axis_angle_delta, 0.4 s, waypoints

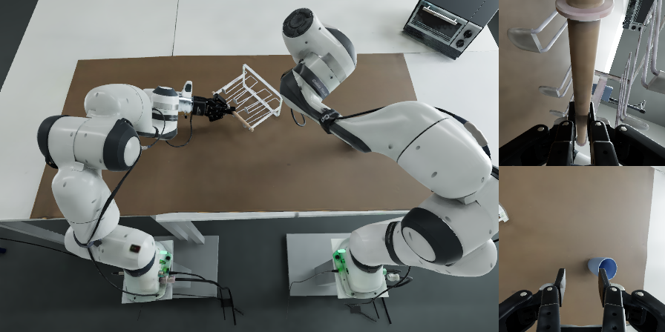R 473 -233 342, 28 -37 -88, 8 -91 41, 39. L 551 73 89, 8 -94 -34, 26 -31 91, 14. Camera -149 -3 1074, 41 1 -91, -1 -100 -1

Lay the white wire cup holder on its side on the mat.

right position: -0.2 1.1 -0.2; rotation: -0.78 -0.53 0.34 2.7; gripper: 3.9
left position: 1.8 -0.4 -1.5; rotation: -0.63 -0.34 0.70 5.3; gripper: 0.0
